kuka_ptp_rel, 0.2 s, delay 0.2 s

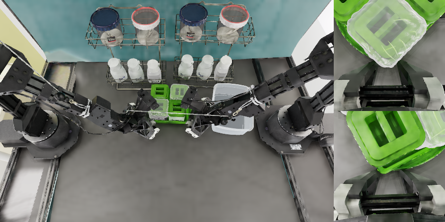R joints 2 8 46 -60 18 84, 46 -90 22, 25 45 -86, 88 -47 1, 34. L joints -7 12 40 67 31 -105, 48 65 27, 41 -44 -80, -74 -67 -1, 33. Camera -258 -1 701, 45 0 -89, -2 -100 -1

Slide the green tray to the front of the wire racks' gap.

R: PTP_REL {A1 -0.02, A2 0.00, A3 0.00, A4 -0.02, A5 0.00, A6 -0.06}
R: GRIP(34.4)
L: PTP_REL {A1 0.07, A2 0.13, A3 0.02, A4 0.26, A5 -0.10, A6 -0.23}
L: GRIP(32.1)
